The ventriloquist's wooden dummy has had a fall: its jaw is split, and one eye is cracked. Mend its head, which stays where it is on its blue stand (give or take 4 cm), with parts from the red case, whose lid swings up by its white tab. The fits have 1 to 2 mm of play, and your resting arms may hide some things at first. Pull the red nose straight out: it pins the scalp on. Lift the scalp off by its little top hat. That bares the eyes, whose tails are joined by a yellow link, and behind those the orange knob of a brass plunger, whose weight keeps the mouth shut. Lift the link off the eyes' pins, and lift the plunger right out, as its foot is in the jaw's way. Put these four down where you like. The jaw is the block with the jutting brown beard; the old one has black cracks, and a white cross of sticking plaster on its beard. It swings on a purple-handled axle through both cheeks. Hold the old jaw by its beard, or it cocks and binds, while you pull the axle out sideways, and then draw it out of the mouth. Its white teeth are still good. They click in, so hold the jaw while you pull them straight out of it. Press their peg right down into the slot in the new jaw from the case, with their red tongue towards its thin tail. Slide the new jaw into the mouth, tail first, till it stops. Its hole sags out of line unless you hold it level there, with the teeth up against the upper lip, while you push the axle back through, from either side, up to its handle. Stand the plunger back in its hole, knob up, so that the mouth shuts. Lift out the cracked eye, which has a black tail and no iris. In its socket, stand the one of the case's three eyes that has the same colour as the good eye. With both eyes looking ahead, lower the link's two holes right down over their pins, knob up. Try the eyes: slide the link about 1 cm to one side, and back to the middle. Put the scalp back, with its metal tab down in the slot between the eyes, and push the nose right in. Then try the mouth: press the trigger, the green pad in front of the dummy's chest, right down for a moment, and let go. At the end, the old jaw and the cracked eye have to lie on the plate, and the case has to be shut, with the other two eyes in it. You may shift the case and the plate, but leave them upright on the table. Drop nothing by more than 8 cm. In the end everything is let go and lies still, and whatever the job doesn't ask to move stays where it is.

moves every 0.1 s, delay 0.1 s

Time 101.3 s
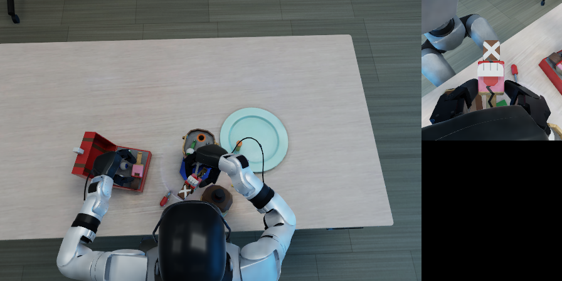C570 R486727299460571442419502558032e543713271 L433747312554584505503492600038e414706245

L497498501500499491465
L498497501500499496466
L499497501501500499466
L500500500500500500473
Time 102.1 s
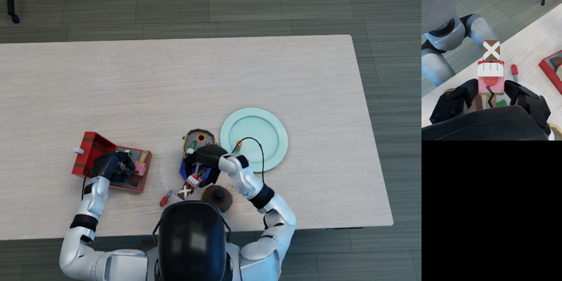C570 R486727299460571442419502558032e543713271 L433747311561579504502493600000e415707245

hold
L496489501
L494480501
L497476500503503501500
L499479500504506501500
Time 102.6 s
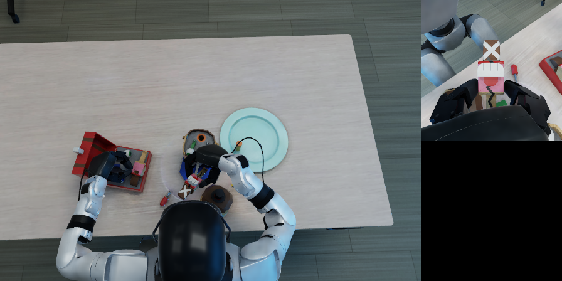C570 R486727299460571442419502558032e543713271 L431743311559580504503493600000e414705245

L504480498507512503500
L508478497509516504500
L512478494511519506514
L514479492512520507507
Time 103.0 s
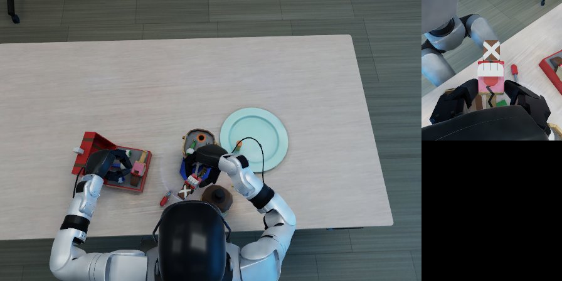C570 R486727299460571442419502558032e543713271 L433737309556583501519486597000e412701244

L515480491512521507513
L516481492512521507513
L517482491512520507522
L518482491512520507520
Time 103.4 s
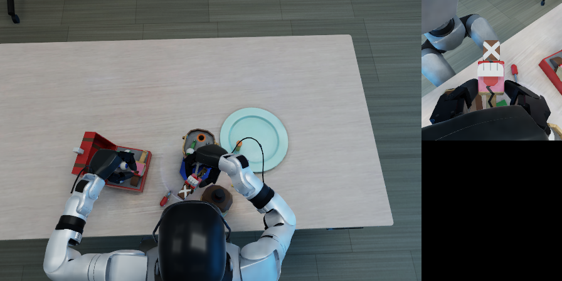C570 R486727299460571442419502558032e543713271 L438731306549587498544477587009e410698243

L518482491512520507526
L518483491512520507522
L518483491513521507528
L519483491513521507523
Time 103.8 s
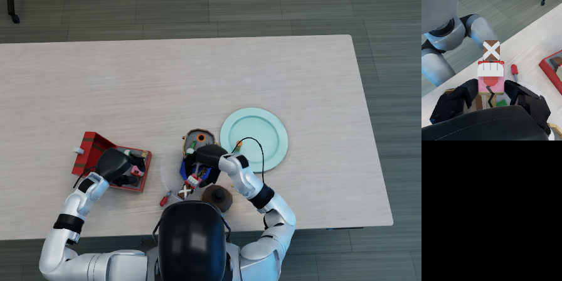C570 R486727299460571442419502558032e543713271 L445726302540592499568471568031e409695244

L518484490512520507518
L518484490512520507513
L519484490512520507510
L519484490512520507508
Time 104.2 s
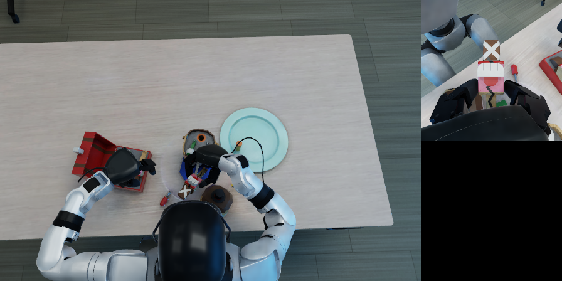C570 R486727299460571442419502558032e543713271 L451722299532595503582470548041e409693245

L519486489511520506506
L519487489511520507506
L519489489510520507505
L520491489510520507505
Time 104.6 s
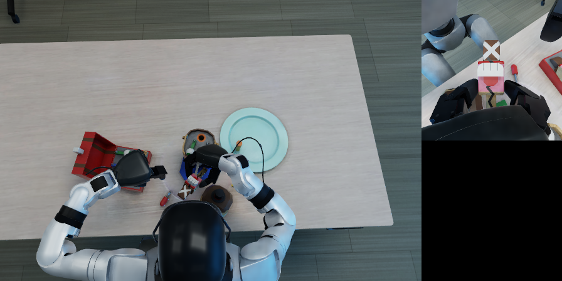C570 R486727299460571442419502558032e543713271 L458717296526596509594473523042e409692249

L521492490510520507505
L521494490510520507505
L522495491509519507505
L522497492509519507505
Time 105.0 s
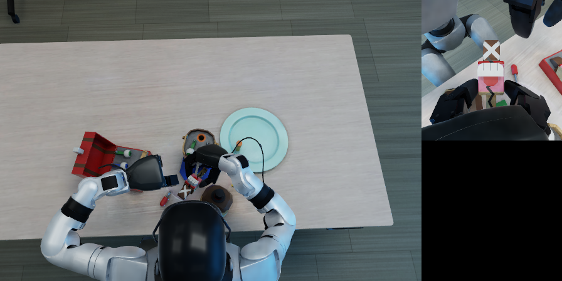C570 R486727299460571442419502558032e543713271 L466714293520597516598480496042e411693255

L523499493509519507505
L522500494509519508505
L522502495509519508505
L519503496508517507505
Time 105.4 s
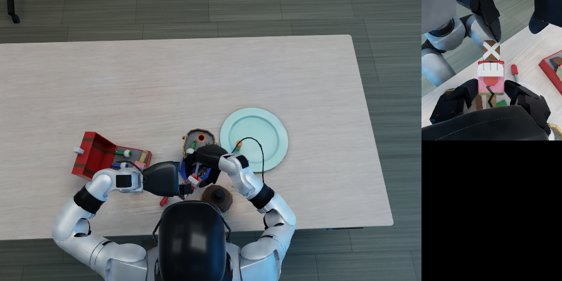C570 R486727299460571442419502558032e543713271 L474713292517596524595490471042e415694263

L514504498505512505505
L510504501504509504505
L509504502504508504505
L508504503504508503505
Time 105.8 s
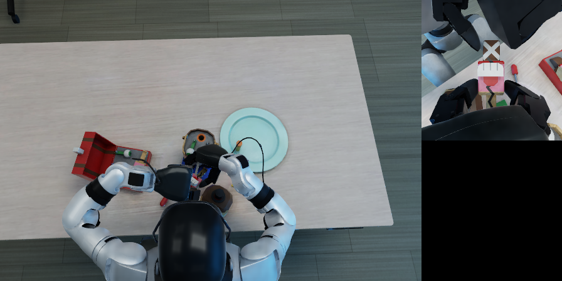C570 R486727299460571442419502558032e543713271 L479714291515595528590498457042e419695269

L507503503504508503505
L506502502503506502505
L504503503503506502505
L503504504503506502505
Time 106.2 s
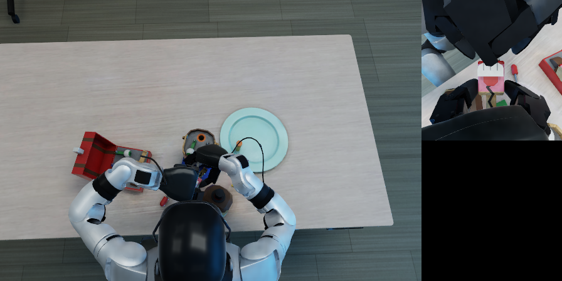C570 R486727299460571442419502558032e543713271 L481715292514594530587503450042e422695272

L502503504502505502505
L501501502501503501505
L501499501500502500505e504504502
L502498500500501499505e503504501
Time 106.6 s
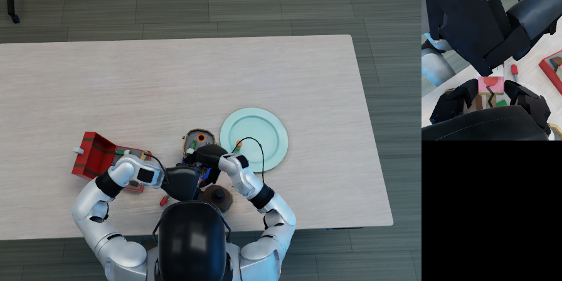C570 R486727299460571442419502558032e543713271 L481717293514594531584506446042e423695273

L501498501501500499505
L500497501500500499505
L502497500500500499505
L501498500500500499505
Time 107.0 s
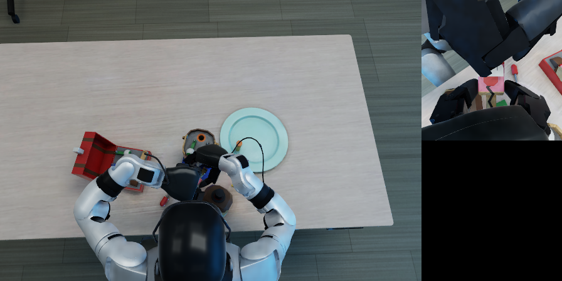C570 R486727299460571442419502558032e543713271 L481716293514594532584506447042e424696273

L501499500500500499505
L501499500500500499505
L501500499500500500505
L500501499500500500505
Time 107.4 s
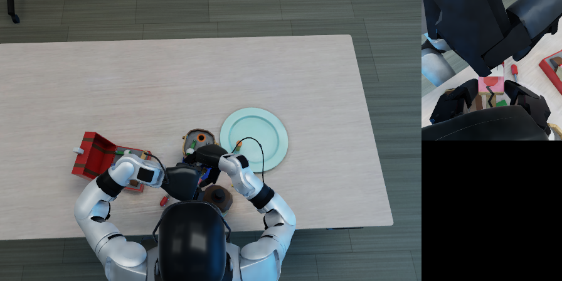C570 R486727299460571442419502558032e543713271 L481716293514594532585505447042e424696274

L500501499500501500505
L500500499500501500505
L500500500500500500505
L500500501500500500505
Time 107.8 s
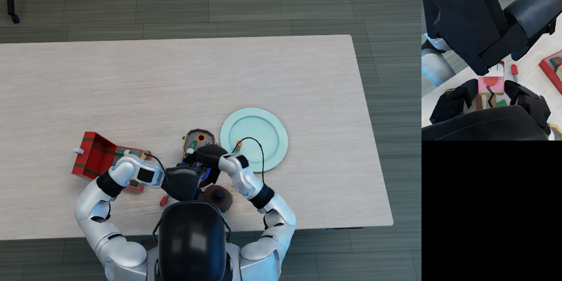C570 R486727299460571442419502558032e543713271 L481716293515594532584505446042e424696274

L500500501500500500505
L502502503500500500505
L505503505500501499505
L506505508500500500505
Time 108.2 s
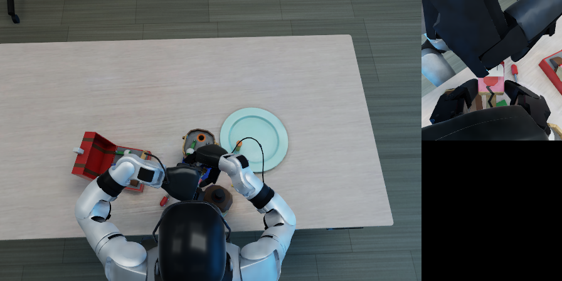C570 R486727299460571442419502558032e543713271 L482716294516594531584504446042e425697274

L506507509500500501505
L504506508501500501505
L503505506501500501505
L501503504501500501460
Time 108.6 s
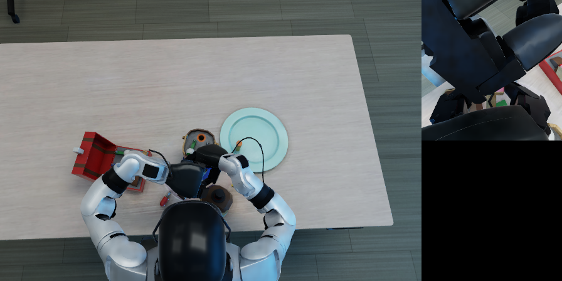C570 R486727299460571442419502558032e543713271 L484718296516594531584504446042e427698276

L500501502500500501460
L500501500500500501469
L500501500500500501474
L500501500500500500474
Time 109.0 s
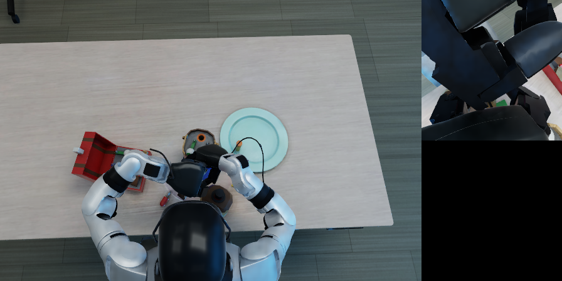C570 R486727299460571442419502558032e543713271 L484718297516594531584504446030e427697276

L500501500500500501474
L500498500
L501496501
L502490503
L504486505
L505484505
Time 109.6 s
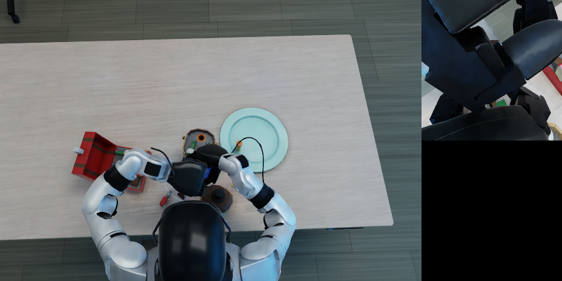C570 R486726300460571443419501558032e543713271 L485716298514594532584506446030e428696277

L504486504
L503491502
L501496501
hold
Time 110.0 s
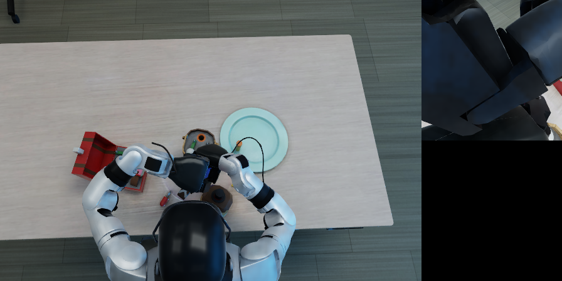C570 R486726300460571442419502558032e544713271 L486713299514594532584506446030e429693279

hold
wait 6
R505500497500503498490
R511500494500506497490
R524499496501512495490
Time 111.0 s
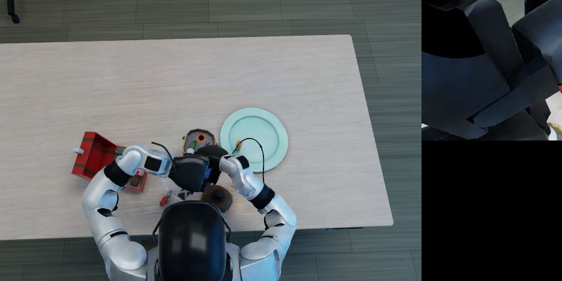C570 R488727298460571442420504560032e545713269 L486712299515594531584505446030e429693279

R534497502503516495490
R526495504503512496490
R525495508504513497490 L495502501502499499490
R531496511503515495490 L489504502503498498490
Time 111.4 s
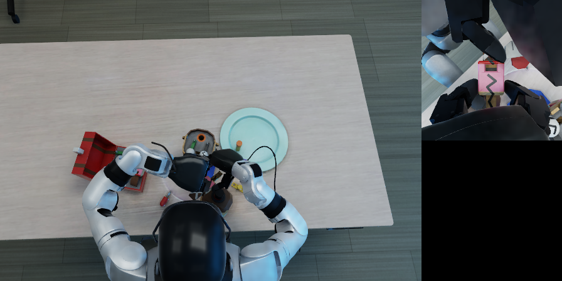C570 R497727298456574449430507571032e552712265 L486712299516594531584503447030e428694278

R529498510503514495490 L489504503504498499490
R529497512503514495490 L483507510507497498490
R533499513503516495490 L475512517510495496490
R530499512503514495490 L476512516509494498490
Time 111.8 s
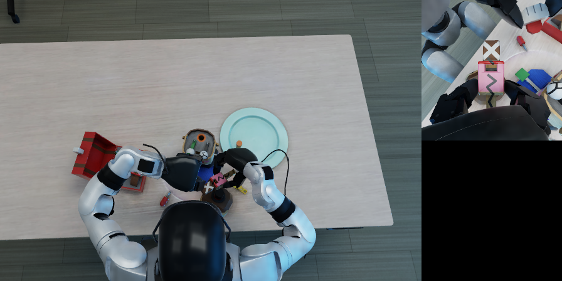C570 R508727301454578458444511582032e556710261 L480715301519591536587502450030e425696274

R531499513503515495490 L476511516510494498490
R535501516503517494490 L475513516510494497490
R530501514503515495490 L478512513509495499490
R529502514503514495490 L475510507510495499490
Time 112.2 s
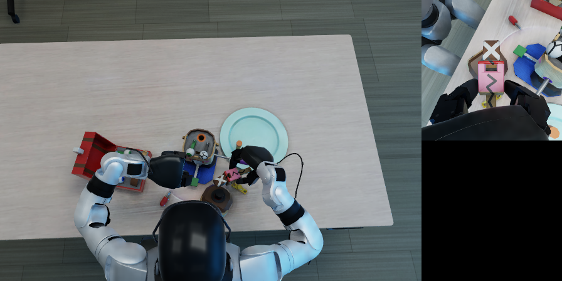C570 R518728305452582467459512590032e559708258 L471720305519587545590502457030e421701267

R530503515503515494490 L469511500511494497490
R532503515503515494490 L467512499512493497490
R531504517503515494490 L467509501513494496490
R532505518502516494490 L466509503514494496490
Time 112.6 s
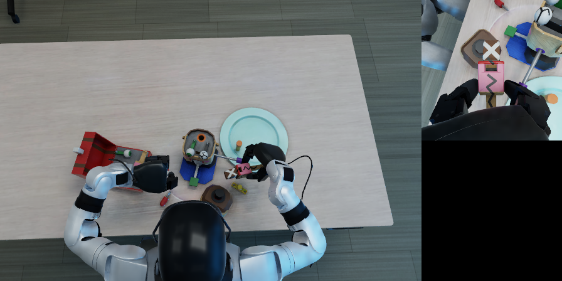C570 R526730309452585476474512596032e560707257 L460725304520581555594500465030e416703256

R531506518502516493490 L464511503513493497490
R530507519503516493490 L465511507514494497490e490492477
R529509521503516493490 L464513512513493497490e492492485
R527510520502515493490 L466515512512493497490
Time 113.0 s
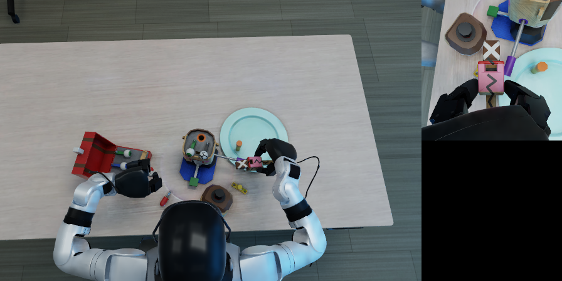C570 R536732316455588486492511599032e559707258 L447729306519571567596499474030e413703248

R525514524501516493490 L470522512507496498490
R524517528501518492490 L470526514504498500490
R519515521501515493490 L478523510e502499513
R516518521501515492490 L487521502
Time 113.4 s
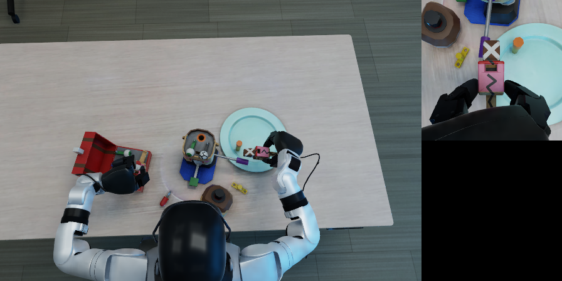C570 R541737325459591495511510599032e555709264 L438735311518565574598497478030e413703249

R513522525501517492490 L496518498
R511518521501514493490 L499513498
R512522517500515492490 L499511498
R508524517501514492490 L499509498e498494504
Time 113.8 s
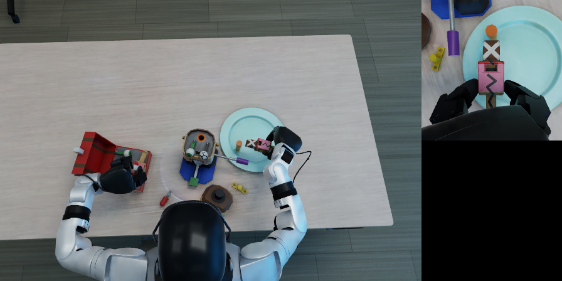C570 R544744332464593503528508596032e548711270 L437739311518566573598497479030e414703251

R505523516501513493490 L500508499e498492505
R508521509500511492490 L500507498
R507518505500509493490 L500508497
R505515504501507494490 L499506498
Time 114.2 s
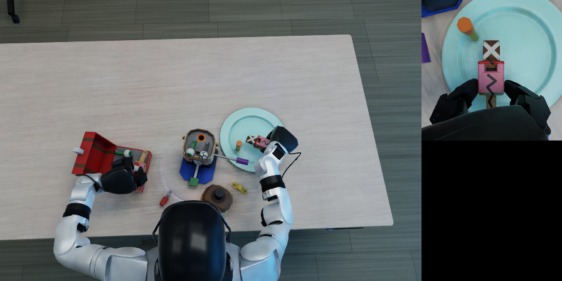C570 R543753336470595507541506591032e541712274 L437740311518566573598498478030e413701252

R505511504501506495490 L499504498
R504506504502503496490 L500503498e498492504
R503504503501501497490 L500503498e497490505
R502504503 L499504498
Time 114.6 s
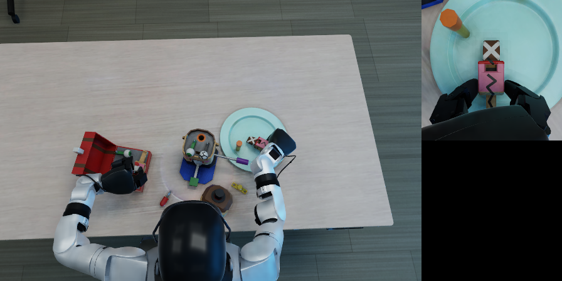C570 R545757336474596509546504588032e537713275 L437740311518565574597499477030e413701252

R500506503 L499507496
R500505503 L498503498
R500505503 L499502500
R500502503 L499501500
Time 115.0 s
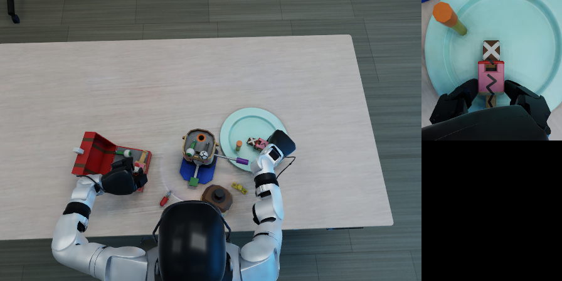C570 R545760336474596509547504588032e536712276 L437742311518566573597498478030e413699253

R499499503 Le499493504
R499498502 Le498493504
R499498502
R499498502
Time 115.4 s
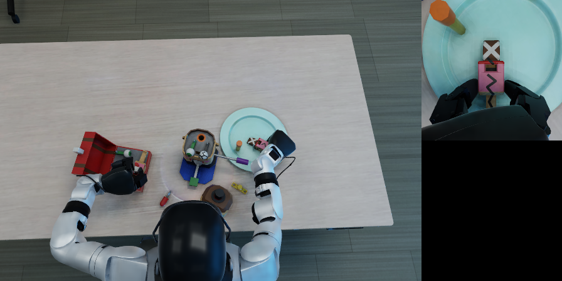C570 R545760336474596509547504588032e536712276 L437742311518566573597499477030e412698254

R499498502
R499498502
R499499501
hold
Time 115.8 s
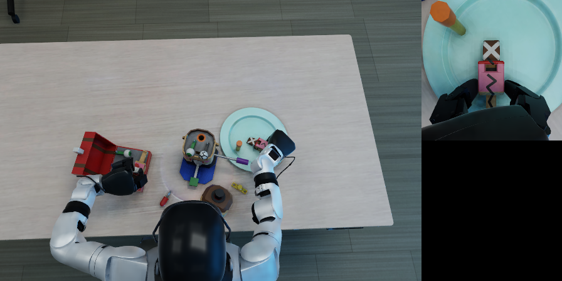C570 R545760337475596509546504589032e536712276 L437742310517567573597499478030e412698254

hold
hold
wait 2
L501500500501501499490
L502500499501502499490
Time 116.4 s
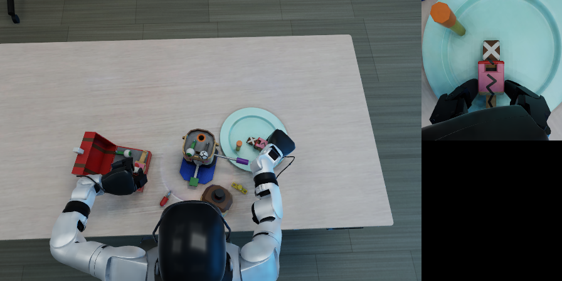C570 R545759337475596510546503589032e536712276 L437742310517566573598499478030e413698254

L502503499
L502507499
L501508499
L501507499
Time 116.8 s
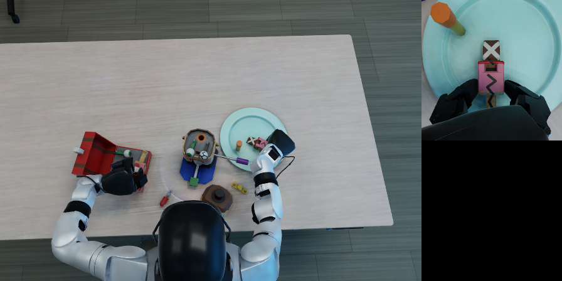C570 R545759337475596510546503589032e536712276 L437743311519565573597498477030e413699255

L501506499e501498505
L501506499e501498506
L501507498
L500509497
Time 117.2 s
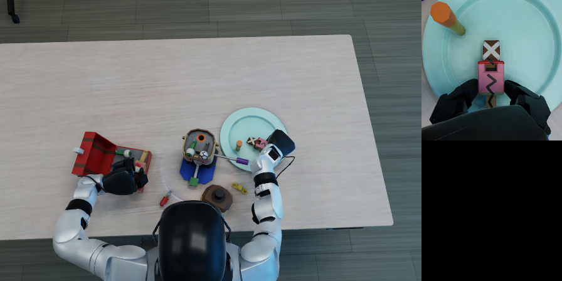C570 R545760337475596510546503589032e536712276 L437744311519564574597499476030e414699256

L501510498
L500500500500500500490
L500500500500500500490
hold
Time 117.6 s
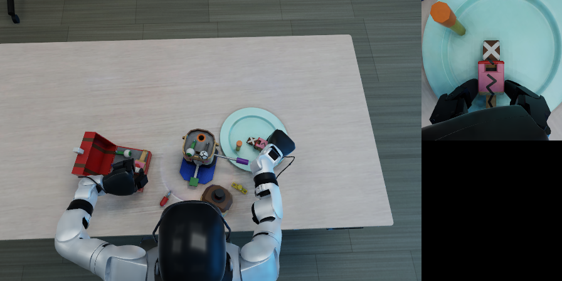C570 R545760337475596510546503589032e536712276 L436745311519564574597499476030e414700256

L502501500
L501502499
L501503499
L501503499
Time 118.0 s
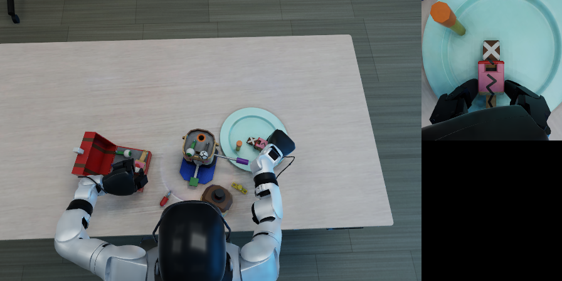C570 R545760337475596510546503589032e536712276 L437745311519564574597499477030e414700256

L501502498
L501502498
L501502498
L501501499
